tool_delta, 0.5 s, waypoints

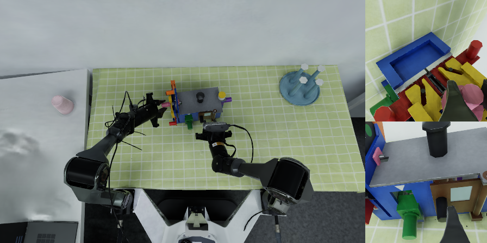R 63 894 305, -15 50 86, 99 14 9, 33. L -137 884 388, 48 64 60, -12 -63 77, 28. Camera 999, -5 94 33, 100 6 0

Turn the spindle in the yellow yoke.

R500500500500500500499 L493500500555498464499
